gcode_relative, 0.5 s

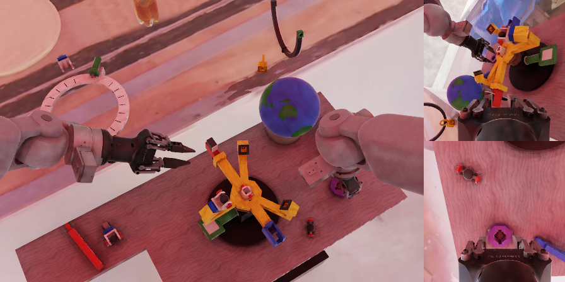R 529 -196 -83, 15 -21 -97, 80 61 -1, 47. L 480 150 39, 27 -84 -48, -57 26 -78, 29. Camera 99 29 882, 45 8 -89, 18 -98 0

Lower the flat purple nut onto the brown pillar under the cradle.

T1 G91 G1 X-4.6 Y10.0 Z46.5 A0.1 B0.0 C3.5 S3.2
T2 G91 G1 X0.0 Y0.0 Z0.0 A0.0 B0.0 C0.0 S30.1
